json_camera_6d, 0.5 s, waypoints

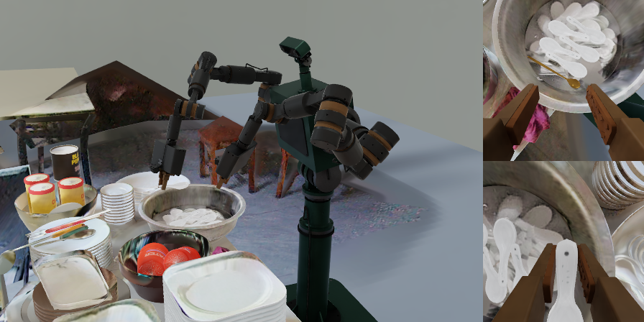R -274 84 1774, -22 96 17, -62 -27 74, 15. L -58 68 1606, -41 77 49, 43 -31 84, 36. Base. Camera 834, 0 -94 -34
{"right": {"position": [-0.274, 0.084, 1.774], "rotation": [-0.756, -0.058, -0.653, -0.617, -0.272, 0.738], "gripper": 0.015}, "left": {"position": [-0.058, 0.068, 1.606], "rotation": [-0.803, -0.558, 0.208, 0.435, -0.312, 0.845], "gripper": 0.036}, "base": [0.000, 0.000, 0.000]}

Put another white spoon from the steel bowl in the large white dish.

{"right": {"position": [-0.347, 0.046, 1.868], "rotation": [-0.785, -0.072, -0.616, -0.576, -0.281, 0.767], "gripper": 0.000}, "left": {"position": [-0.058, 0.068, 1.606], "rotation": [-0.804, -0.558, 0.207, 0.435, -0.313, 0.844], "gripper": 0.036}, "base": [0.000, 0.000, 0.002]}
